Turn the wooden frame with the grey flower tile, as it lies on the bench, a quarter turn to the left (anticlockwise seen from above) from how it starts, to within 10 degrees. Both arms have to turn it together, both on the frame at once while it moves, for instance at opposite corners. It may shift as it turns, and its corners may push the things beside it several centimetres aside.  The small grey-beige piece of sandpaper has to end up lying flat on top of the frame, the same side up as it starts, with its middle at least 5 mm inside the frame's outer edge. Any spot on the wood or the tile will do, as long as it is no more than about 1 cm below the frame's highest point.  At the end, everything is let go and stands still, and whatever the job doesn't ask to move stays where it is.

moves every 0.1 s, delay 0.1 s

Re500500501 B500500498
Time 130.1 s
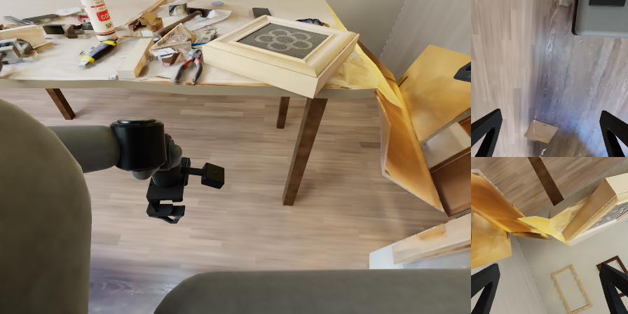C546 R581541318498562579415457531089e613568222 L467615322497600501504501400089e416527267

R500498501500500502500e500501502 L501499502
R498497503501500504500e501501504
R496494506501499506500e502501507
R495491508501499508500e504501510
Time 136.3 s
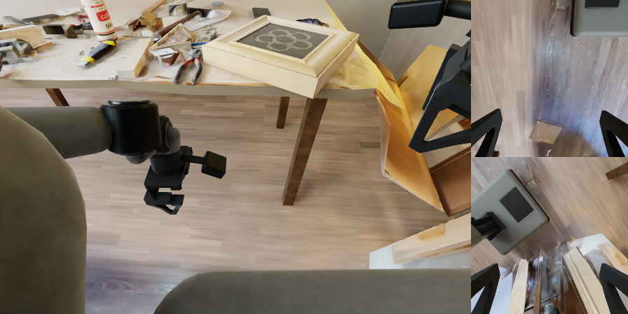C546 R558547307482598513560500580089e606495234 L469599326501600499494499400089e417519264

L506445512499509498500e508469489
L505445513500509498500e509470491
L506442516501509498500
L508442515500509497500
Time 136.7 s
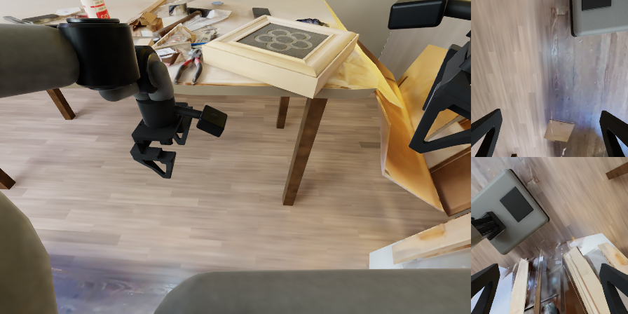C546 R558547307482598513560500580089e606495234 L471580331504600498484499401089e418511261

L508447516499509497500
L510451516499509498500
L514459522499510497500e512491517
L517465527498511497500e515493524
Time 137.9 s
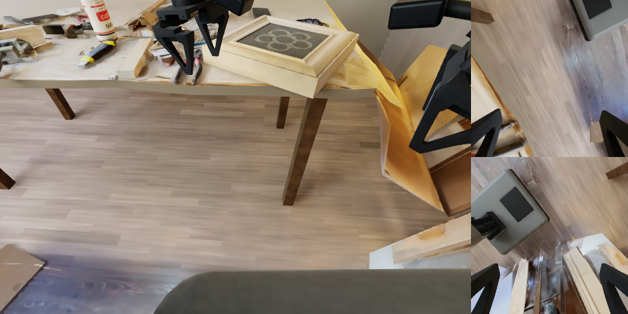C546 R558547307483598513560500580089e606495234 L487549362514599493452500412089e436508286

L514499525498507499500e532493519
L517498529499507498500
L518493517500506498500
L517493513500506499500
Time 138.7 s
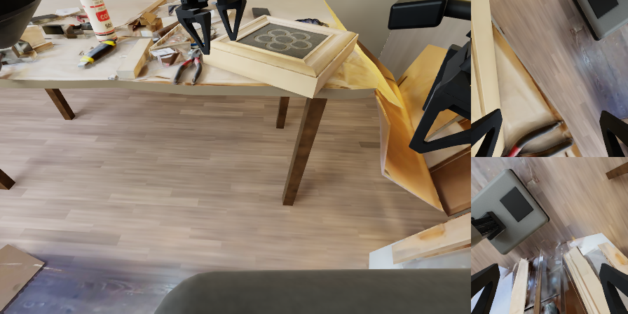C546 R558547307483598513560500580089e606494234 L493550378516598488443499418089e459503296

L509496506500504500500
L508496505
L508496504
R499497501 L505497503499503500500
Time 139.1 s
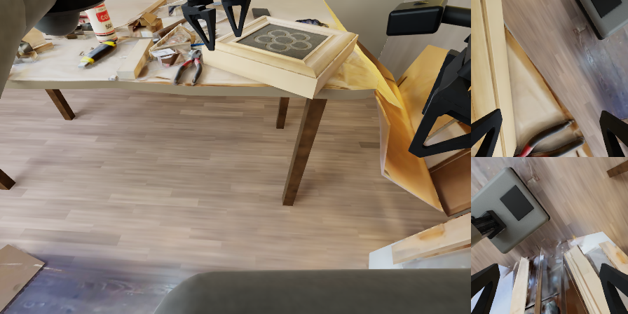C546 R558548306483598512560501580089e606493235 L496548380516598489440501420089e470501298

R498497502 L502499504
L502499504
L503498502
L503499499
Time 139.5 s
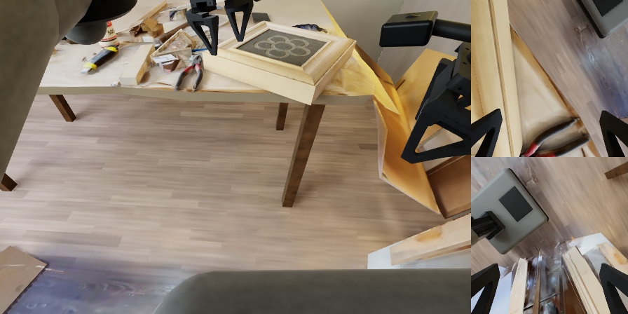C546 R557550305483598512561501580089e605493233 L496551381516598488439500421089e471503299

hold
hold
R500502500
R500502500
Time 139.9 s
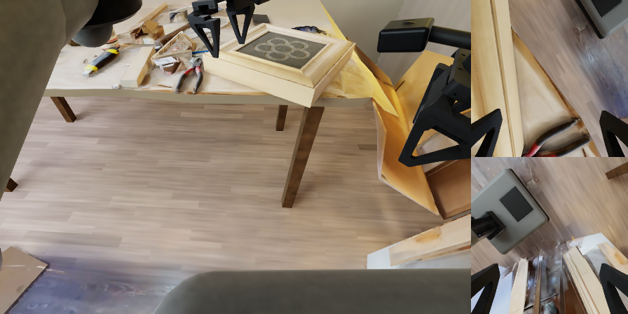C547 R563552305483598513560500580089e612495234 L501553381516598488440500420089e477504299

hold
hold
hold
B504503497
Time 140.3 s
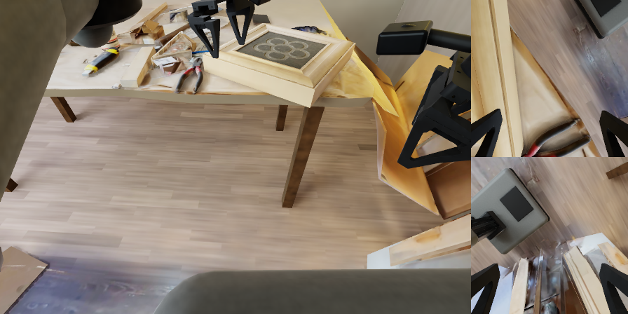C547 R563553306483598513560500580089e611495234 L501553381516598488439500421089e477504300

B508506493
B512509492
B514511490
B515512490
B515512490
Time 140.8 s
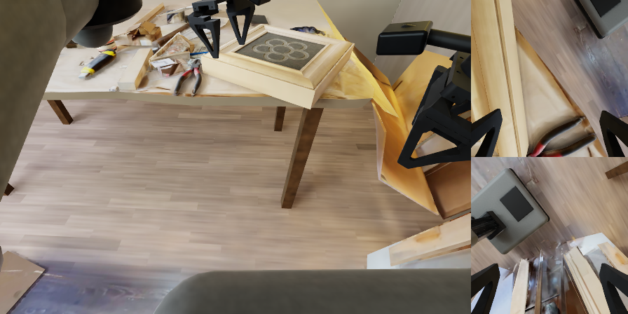C547 R558554307483598513561500579089e606496235 L498555383516598487438500422089e472506302

B515512489
B515513489
B515513489
B515513490
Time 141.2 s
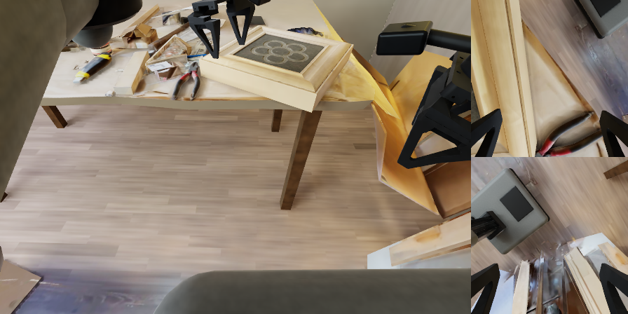C547 R558554305483598513561500579089e606496232 L498554381516598487438500422089e473506300

B515512490
B515512490
B515512490
B515512489
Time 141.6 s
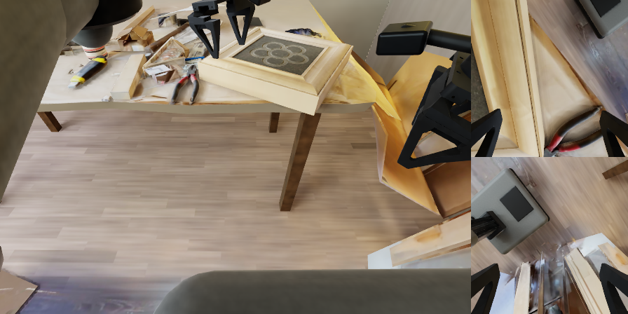C545 R561553306483598513560500580089e609495234 L500553381516598487439500421089e476504300

B515513489
B515512490
B515513490
B515512490
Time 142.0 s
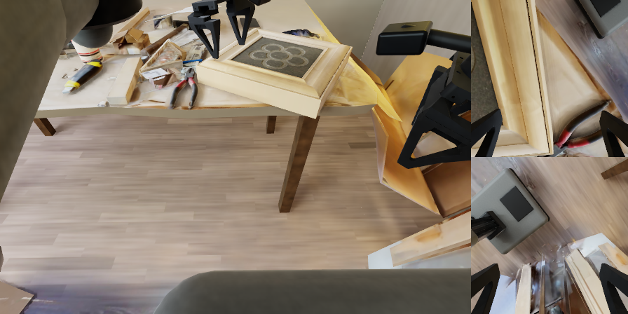C547 R559554304483598513562500578089e606496231 L500554381516598487437500422089e474505300

B515512489
B515512489
B515512489
B515513489
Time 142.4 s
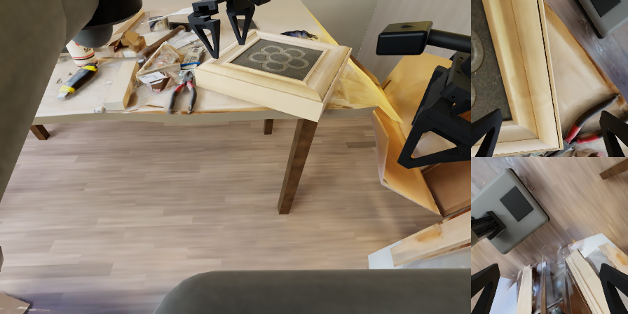C546 R550555307483598513562500579089e597497234 L491555383516598487437500422089e465506302

B515513490
B516513490
B516513490
B515512490
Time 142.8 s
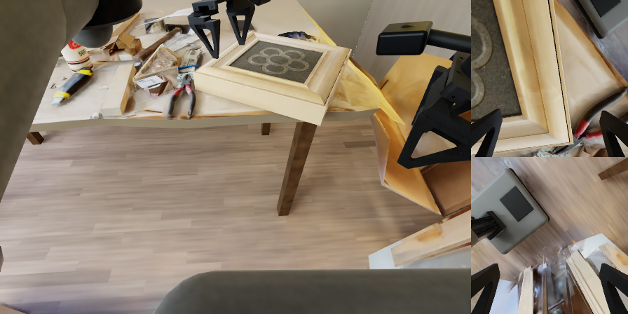C547 R555553307483598513561500579089e603495235 L495553383516598487438500422089e470505302

B515512489
B515512489
B515512489
B515513490
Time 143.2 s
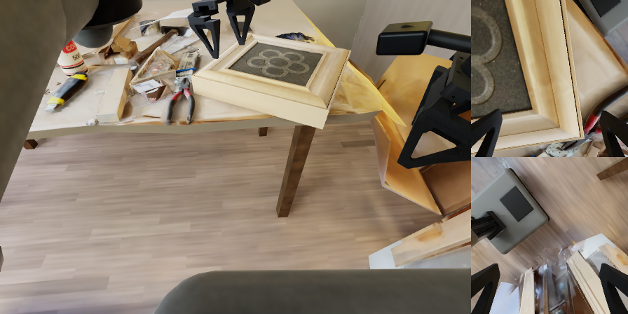C547 R556553306483598513561500579089e604495234 L495554382516598487438500421089e470505301

B515513490
B515513490
B515512490
B515512489
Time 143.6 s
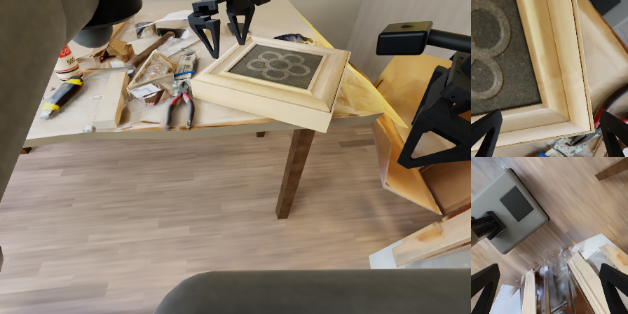C547 R556553306483598513561500579089e604495233 L496553382516598487438500422089e471505301

B515512489
B515512489
B515513490
B515513490
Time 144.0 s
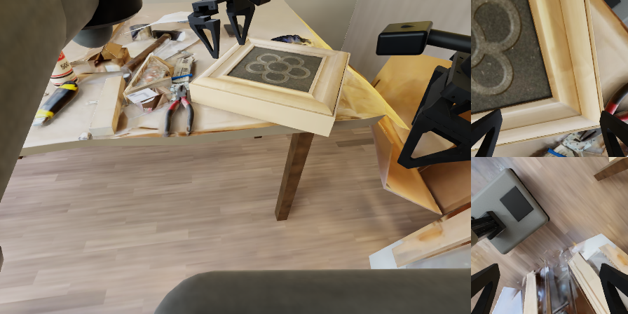C546 R558552306483598513562500578089e605494233 L499552383516598487437500422089e473503302

B515513490
B515512490
B515512489
B515512489
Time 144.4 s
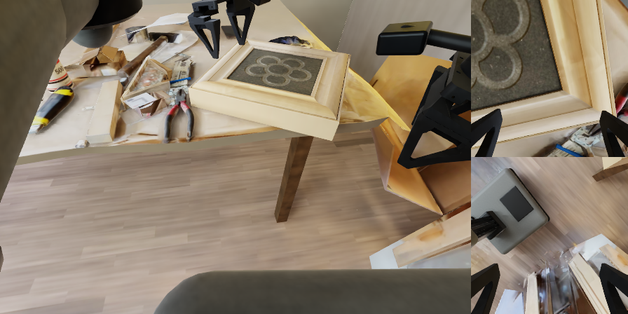C546 R555557308483598513561500579089e603499236 L494558383516598487438500421089e470509302

B515512489
B515513490
B515513490
B515513490
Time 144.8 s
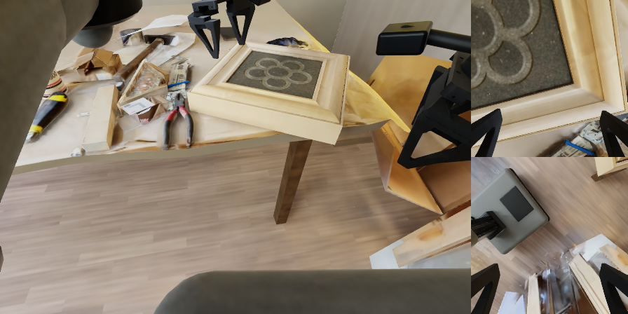C545 R555550307483598513562500578089e602492234 L495550384516598487437500422089e469502303

B515512490
B515512489
B515512489
B515512489
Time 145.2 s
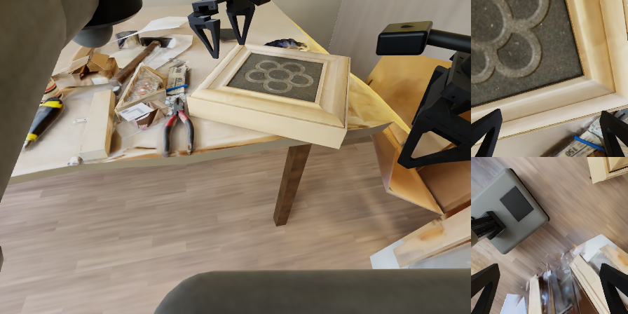C546 R558557307483598513561500580089e606499235 L497558383516598487439500421089e472509301

B515512490
B515512490
B515513490
B515513490
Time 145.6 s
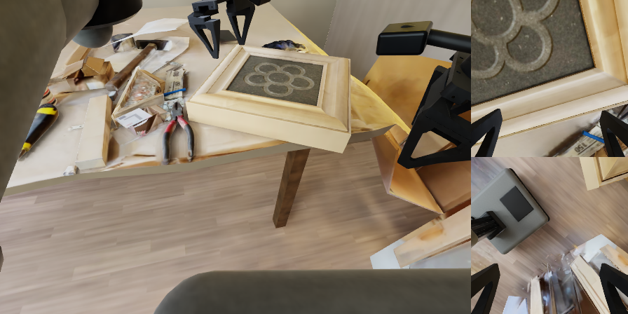C546 R559550305483598513562500579089e606492232 L499550381516598487438500422089e473502300

B514513489
B514513489
B514512489
B515512490
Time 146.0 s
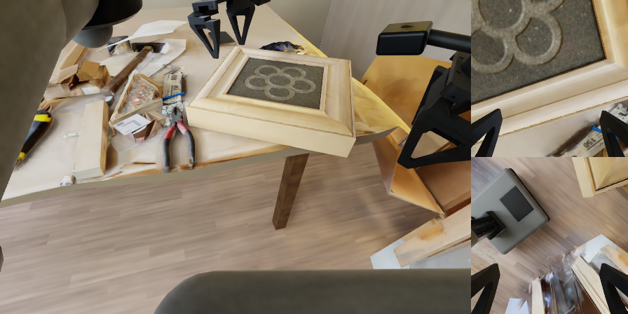C547 R555551306483598513560500580089e604493235 L494551381516598487439500421089e470503300

B515512490
B515512490
B515512490
B515512489
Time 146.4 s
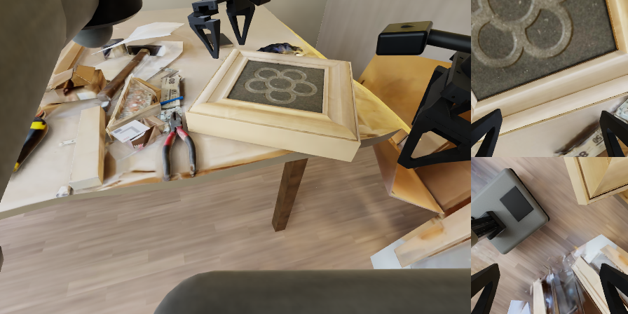C546 R557553307483598513561500579089e605495235 L497553383516598487438500422089e471505302

B515513489
B515513489
B515513490
B515513490
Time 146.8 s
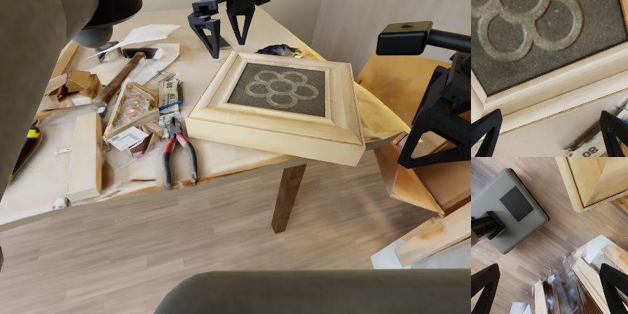C546 R557553306483598513562500578089e604495233 L497553382516598487437500422089e471505301

B515512490
B514512490
B514512489
B514512489
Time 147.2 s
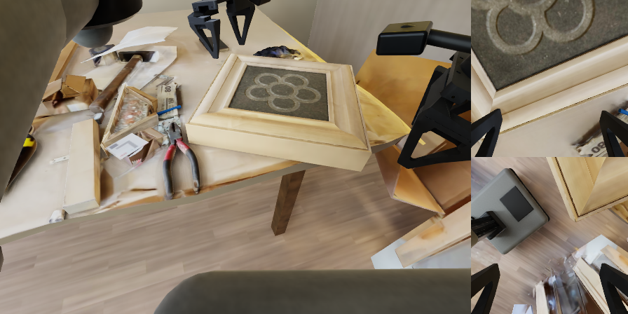C547 R557555309483598513561500579089e606497236 L497556384516598487438500421089e472507303

B515512490
B515513490
B515513490
B515513489
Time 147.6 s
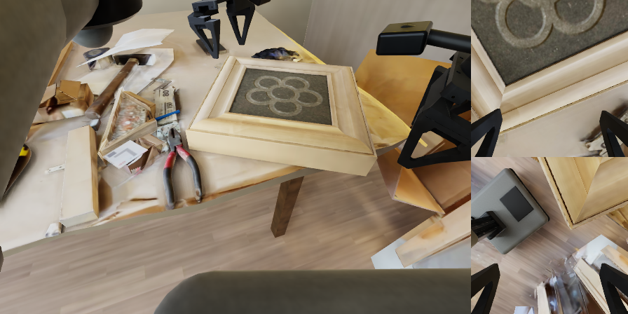C546 R555553307483598513561500579089e603495235 L495553383516598487438500421089e470504302

B515512489
B515512489
B515512490
B515512490
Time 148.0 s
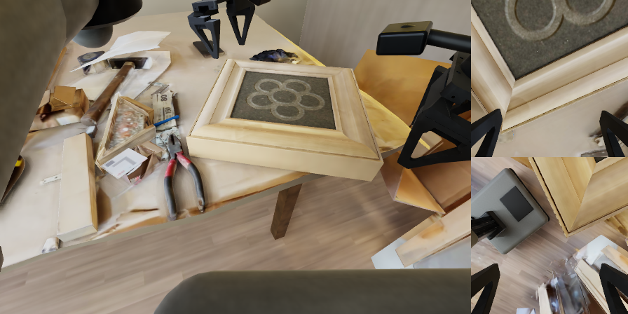C546 R558553306483598513561500579089e606495233 L498553382516598487438500422089e473504300

B514513490
B514513489
B514513489
B515512489
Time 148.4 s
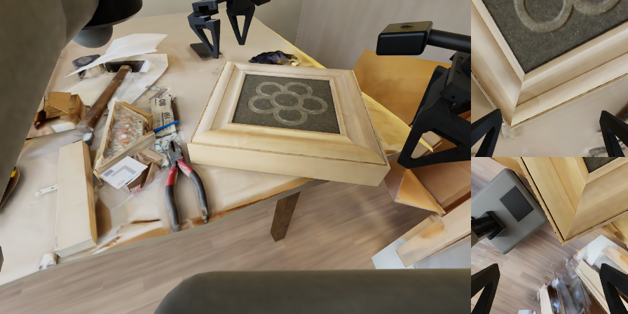C546 R555556310483598513561500579089e603498238 L495557386516598487438500422089e470508305

B515512489
B515512490
B515512490
B515513490
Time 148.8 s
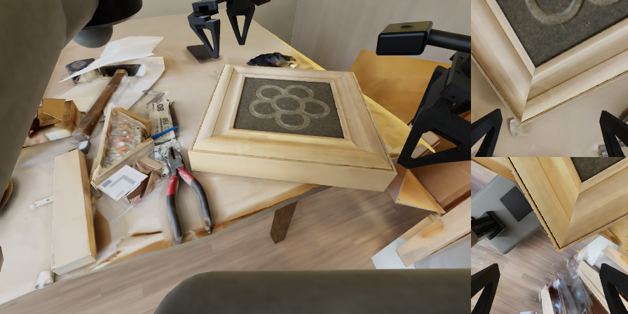C547 R557554306483598513561500579089e605496233 L497554381516598487438500421089e472506300

B515513490
B511510493
B506506496
hold
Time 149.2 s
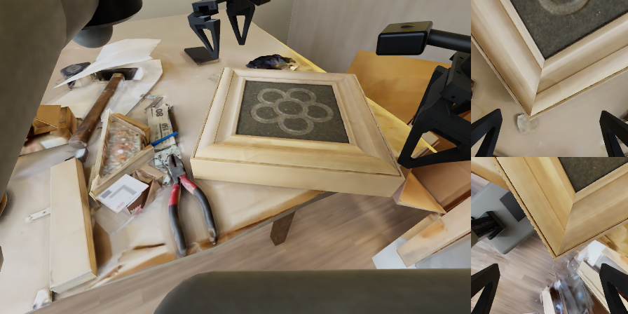C547 R552558304483598513562500579089e600500231 L493558380516598487438500422089e467510298

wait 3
B502506499
B504510499
B506513500
B506516500
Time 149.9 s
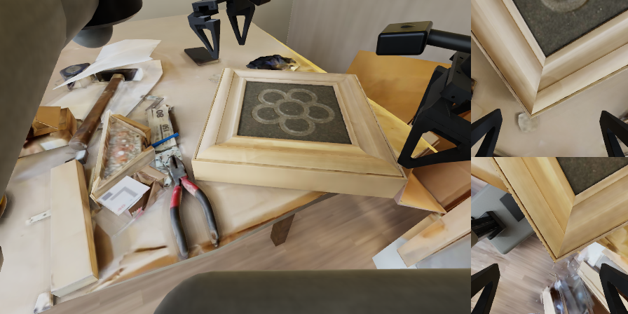C547 R551558304483598513562500579089e599500231 L491558380516598487438500422089e466510299

B506516500
B506516500
B505512500
B503508500
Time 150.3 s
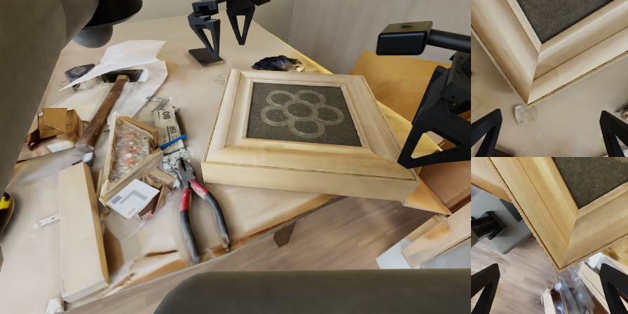C546 R557557303483598513561500580089e606499231 L496557378516598487439500421089e472508297

hold
hold
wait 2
R512509501500501494500 L500510506500501506500
R525518502501502489500 L500521511500502513500
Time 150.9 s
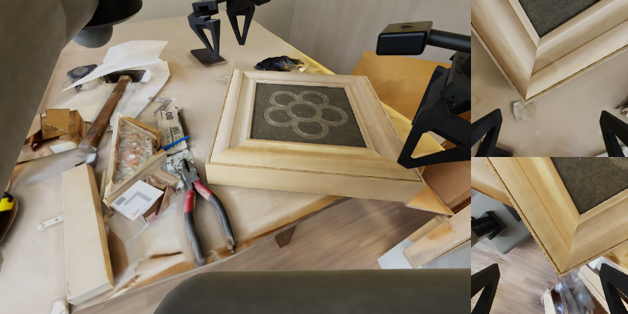C546 R560551305486598514563498578089e606491232 L498551382512599488438498422089e475502300

R518512500500501492500 L505517507499502509500
R516511502501501492500e498487502 L510519503498503506500e509502509
R521520503501501489500e496488506 L503523505498501507500e504506510
R514524506502500492500 L502531501498500505500
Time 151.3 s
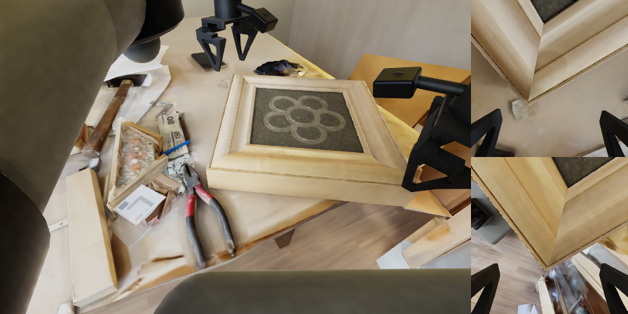C547 R570567299500599512563490577089e608494230 L498566379498599487437488423089e480509298

R504521511504499497500 L505532497
R500519503 L505519499
R499519501 L504514499
R498517505 L503515499
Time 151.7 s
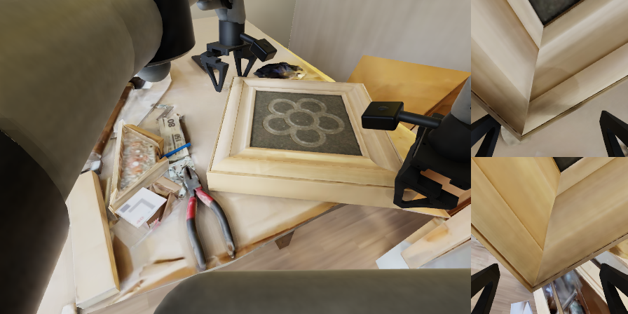C546 R569576307502599515562487577089e606496239 L497577383497599485437487423089e480514304

R498520502e496497512 L503514499
R498515502e495496509 L503513499
R498504504 L502509499
R499496507 L500506497
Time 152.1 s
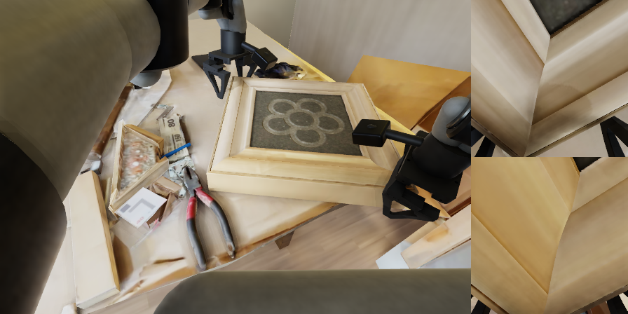C546 R569584307502599512563489577089e605496242 L498581383497599487437488423089e478515304

R499494506502498500500 L499503495500498499500
R500494506501497500500 L499501495
R501495505501497500500 L496500495499499501500
R502494505 L496500494498499501500
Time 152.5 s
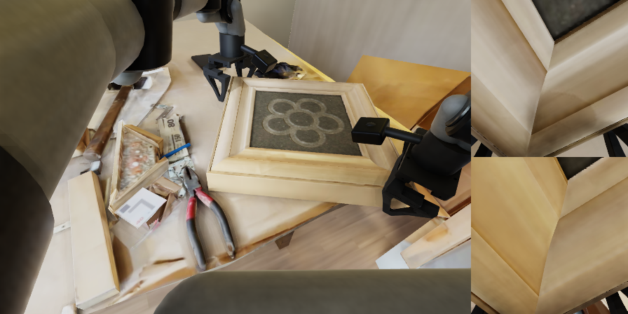C546 R569584307502599512561489579089e605496242 L498582383500599488440490421090e475514303

R502494506502498500500 L496500493498499501500
R502494506501497500500 L496499492499499501500
R502493506501497501500 L495499492499499502500
R502493505e496494493 L495499492499499502500
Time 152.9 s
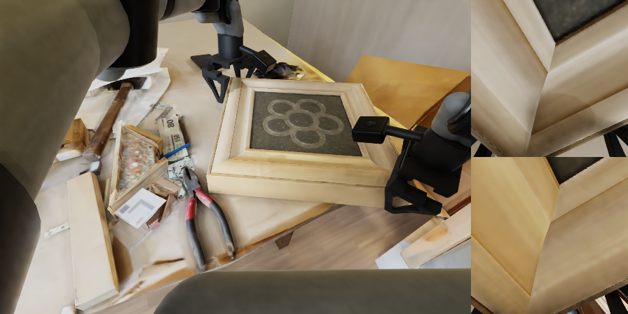C546 R570583308501599512557490581089e605496242 L497581381500599488442490419091e473513302

R503493506502498500500e495494493 L495500492498498501500
R503492507503498499500 L495501493
R502494507503499499500 L496500495
R501495506 L496501495
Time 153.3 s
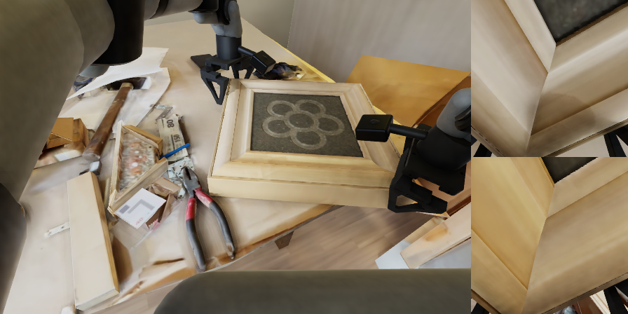C546 R570582308500599512557490582089e604495240 L497582380501599488443490418091e471511301

R501495506 L496501495
R501495506 L497501496
R501495505 L497501496
R501496505 L497501496
R501496505 L497500496
R501496504 L497500496
R501496504 L497501496
R501496504 L497501496
R501496504 L497501496
R501496504 L497500496
R501496504 L497500496
R501496504 L497500496
R501496504 L497501496
R501496504 L497501496
R502496505501499500500 L496500494498500502500
R503496506501497500500 L494500492499499502500
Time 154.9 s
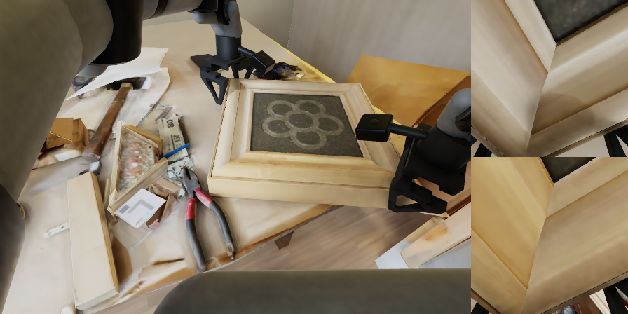C546 R570582308500599512556490582089e604495240 L496582380501599488444490418091e470511301

R505496507501497500500 L493501491498498501500
R505495508502497499500 L493501490498498501500
R506495509502497499500 L493500490498497501500
R507495509502496499500 L492500489498497502500
